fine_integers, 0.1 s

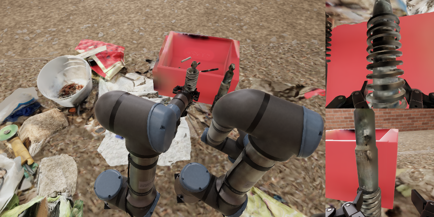R 377 -451 199, 94 -9 -34, -11 -99 -2, 88. L 476 -237 211, 80 -45 -40, 49 87 -1, 64. Camera -169 -43 982, 56 -3 -83, -8 -100 -2
37676,-45089,19905,25313,-1570,17770,8760,47650,-23661,21133,5029,19350,-3395,6429

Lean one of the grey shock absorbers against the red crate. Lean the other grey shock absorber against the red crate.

37665,-45088,19880,25304,-1591,17762,8745,47565,-24355,21715,5012,19218,-3433,2448
